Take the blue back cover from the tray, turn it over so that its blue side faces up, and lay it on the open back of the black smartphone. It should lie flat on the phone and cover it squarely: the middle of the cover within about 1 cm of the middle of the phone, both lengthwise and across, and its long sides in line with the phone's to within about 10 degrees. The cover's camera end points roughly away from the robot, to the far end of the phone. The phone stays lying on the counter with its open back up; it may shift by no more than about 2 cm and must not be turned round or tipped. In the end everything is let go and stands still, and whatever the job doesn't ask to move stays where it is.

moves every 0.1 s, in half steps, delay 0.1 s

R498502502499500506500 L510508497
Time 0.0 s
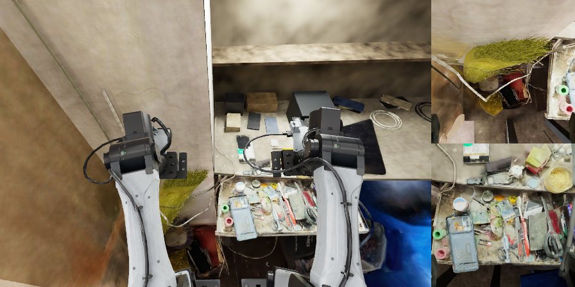C551 R550632336495588547600503504098 L460630334499588548600500501098

R497502505498502512500 L518514496
R489506512497502523500 L539530491500498500500
R484506516496504533500 L555534486502494502500
R482502517498504533500 L549528489506492501500
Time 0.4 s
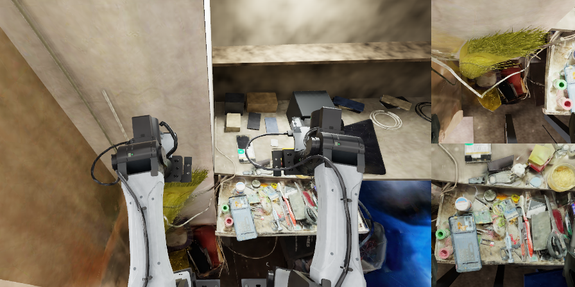C551 R550634337490589545600509503098 L466636332501590544600501498098

R478498517498504533500 L544528494508486501500
R476494515499504535500 L544532498508484501500
R474494518499504536500 L552542495506482501500
R480494513500504528500 L535524501508484499500
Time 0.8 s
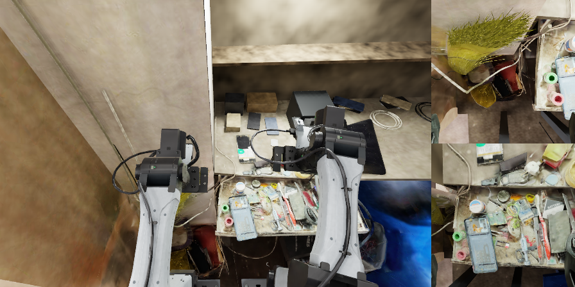C551 R549636340479588544597523500098 L476643328500591542600501498098

R478494513500502528500 L531524502508482499500
R478494515500504532500 L535526501510480499500
R478496517499504536500 L553542493506484499500
R482496515498504529500 L536526497506486499500
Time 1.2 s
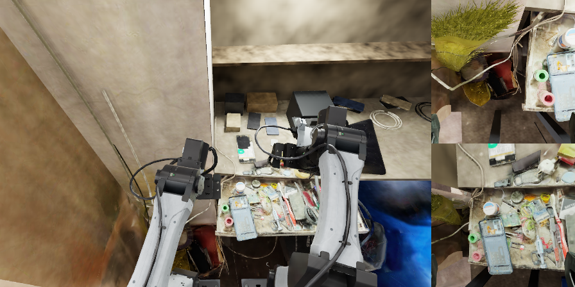C551 R547637342469585543594535497098 L484650326498591541600502500098

R478496515500502528500 L533526502508482499495
R478494517500504530500 L539528503510480499495
R478496519499504536500 L556544494506484499500
R482496517498504529500 L538528499506484499500
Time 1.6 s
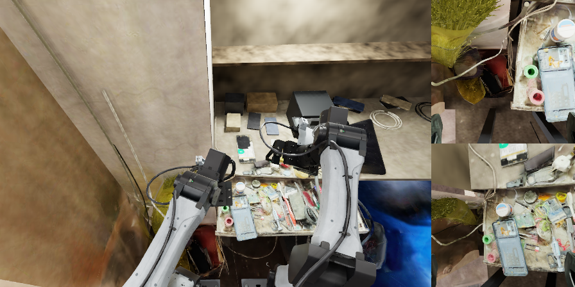C551 R545638344461582542589546495098 L493657323497591541600502502094

R482498517498504531500 L535530503506482499500
R480496517498504533500 L541538502506480499500
R480498519499504536500 L554552495504484499500
R484500514498502531500 L538536499504486499500
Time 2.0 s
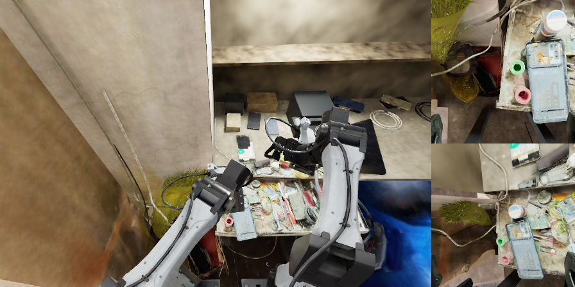C551 R543638346452577542583556492098 L501663321495591540600503505094

R483500510498502531500 L538534501506482499500
R485496508498504533500 L544534500508482499500
R485496506497504537500 L555550492504484499500
R487496506496502531500 L538538497504486499500
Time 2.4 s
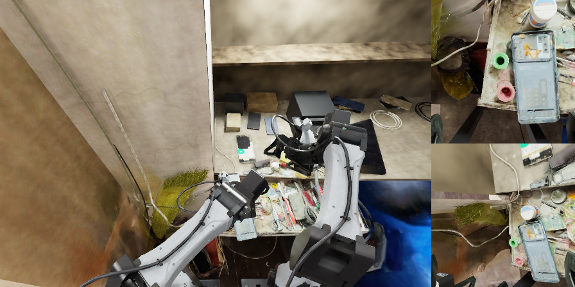C551 R542639347444571542575565489098 L509670319494592539600503508094

R486496504496502533500 L536538499506484499500
R486494502497502535500 L538536501506486499500
R488492498495504535500 L540544496504488501500
R488492498494504533500 L534538497504490501500
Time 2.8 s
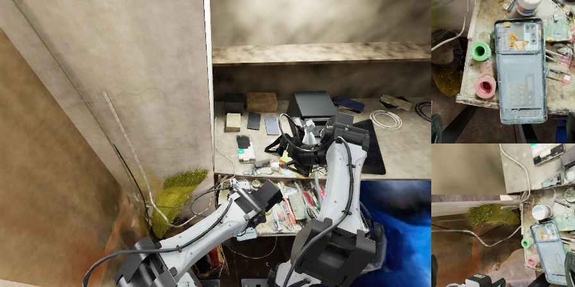C551 R542639348437565543567573488098 L516677318493592539599503511094

R485492496494502533500 L522532501506490499500
R485494496494502531500 L515526504506490499500
R487494496494502531500 L510526503506492501500
R487494496494502529500 L508524503504494501500
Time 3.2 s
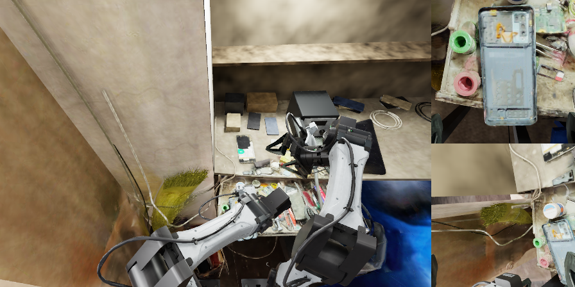C551 R542639349432559543560579486098 L520682317493592539599502514094

R489492495496502527500 L506520503505494503500
R489492495495502525500 L505518503505494503500
R490494497495502521500 L500514502505496503500
R490494497495502523500 L496514503505496503500
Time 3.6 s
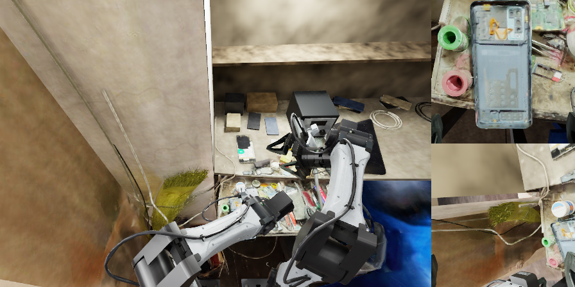C551 R541638349429555544554583485098 L522684317493592539599501515094

R490494497495502525500 L492516503503496504500
R492494497495502525500 L492516503503496504500
R492494497495502521500 L492512503503496506500
R492494497496500517500 L492508503503498506500
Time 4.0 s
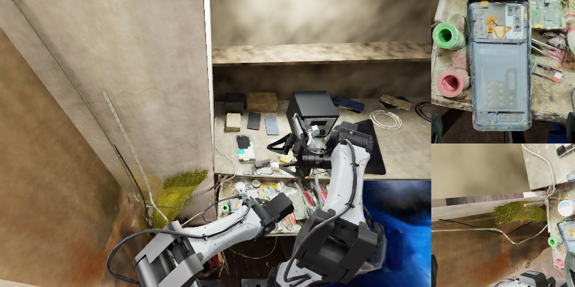C551 R541638349426551544550585484098 L522686317493592539599501515094

R491494495496500515500 L492504503503498504500
R493494495496500513500 L492504503
R494494497496500513500 L490504503503498506500
R494496497497500510500 L492502501
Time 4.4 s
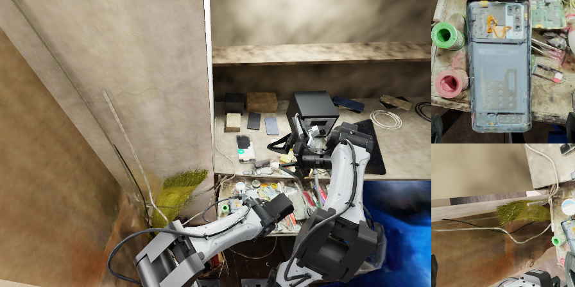C551 R541638349425549544547587483098 L522686317493592540599501516094

R496496499499500506500 L494502501
R498496498 L496502499
L496502499
L496502499
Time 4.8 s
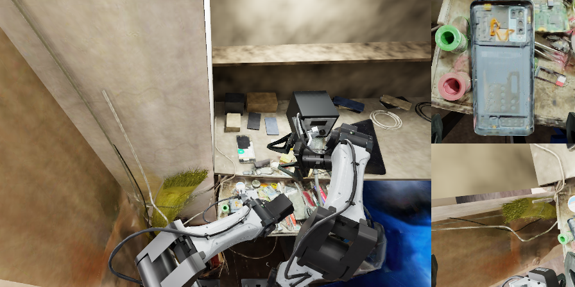C551 R540637348423547543544588482098 L522686317491591541599502516094

L498502498
L498502498
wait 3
L503522495503500495500
L507544491509500493500
L511560492511500490500
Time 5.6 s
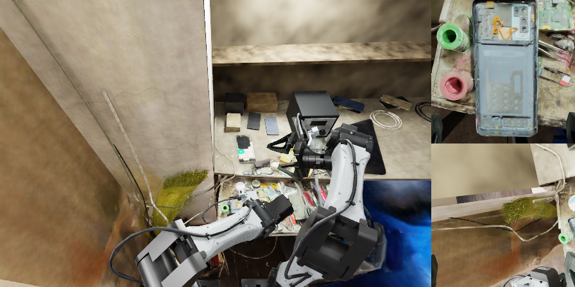C551 R540637348423547543544588482098 L520690315489591540599504516094

L520552501514500488500
L528538512516498484500
L529528516514498484500
L525520517510498486500
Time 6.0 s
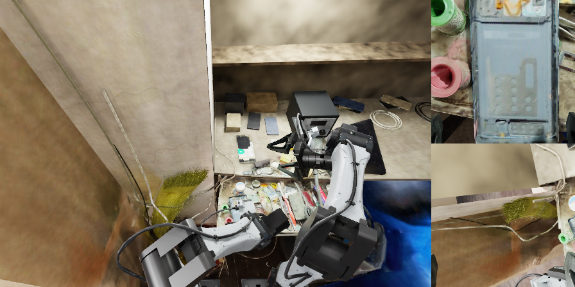C551 R540637348423547543544588482098 L520700313491590543599502516094

L522516515509498489500
L518514512507500491500
L514514510505500493500
L513514508505500493500
